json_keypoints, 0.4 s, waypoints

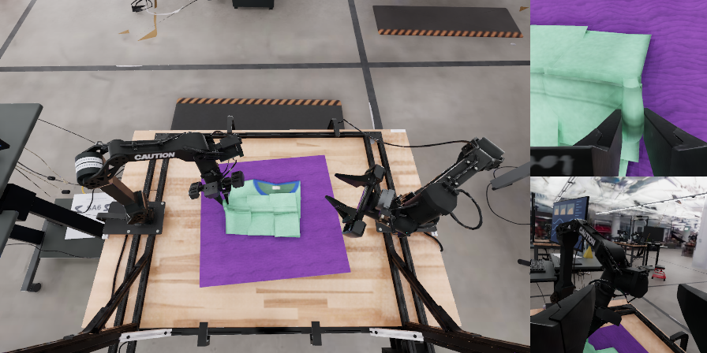R -32 -155 383, 43 89 14, 89 -44 11, 56. L 19 149 141, -50 -25 -83, -18 97 -18, 12. Camera -253 8 928, 42 0 -91, -1 -100 -1
{"right": {"points": [-83.2, -262.1, 367.2, -65.3, -138.1, 379.4, 2.1, -171.8, 387.5]}, "left": {"points": [79.5, 179.0, 240.7, 16.4, 164.0, 138.6, 22.2, 133.5, 144.3]}}

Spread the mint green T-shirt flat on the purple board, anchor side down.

{"right": {"points": [-83.1, -262.1, 367.3, -65.1, -138.2, 379.6, 1.8, -171.6, 387.5]}, "left": {"points": [95.3, 204.6, 242.1, 18.5, 159.4, 161.2, 25.5, 141.6, 167.0]}}
